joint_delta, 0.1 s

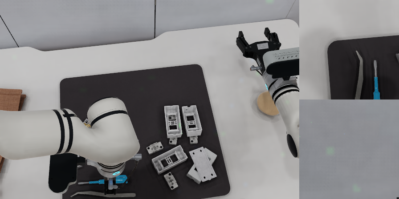R joints 42 116 -8 0 -64 -42 13, 587 -300 108, 97 -1 -23, 0 -100 4, 62. L joints -75 -103 -16 -68 -76 64 17, 287 101 24, 1 10 -99, 100 -7 0, 12. Camera 92 34 789, 45 -6 -89, -13 -99 0

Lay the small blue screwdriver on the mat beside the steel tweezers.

L501496501505500498502510
